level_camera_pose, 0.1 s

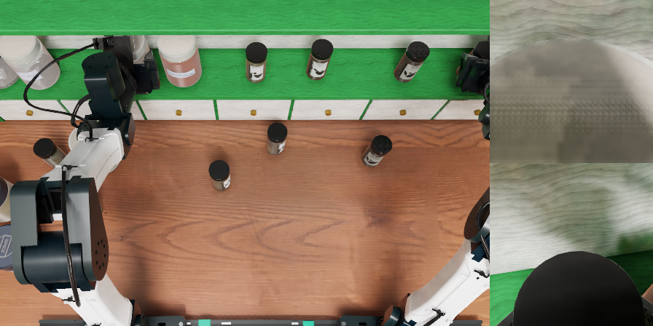R 493 734 517, 8 44 89, 100 0 -9, 59. L -238 719 517, 0 34 94, 100 0 -1, 80. Camera 906, 0 93 36, 100 0 0
R623684379508544589600500491059 L440680379500534594600500499080

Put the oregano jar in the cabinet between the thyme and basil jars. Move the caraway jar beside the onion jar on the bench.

R622684371509545589600500490060 L440680380500534594600500500093
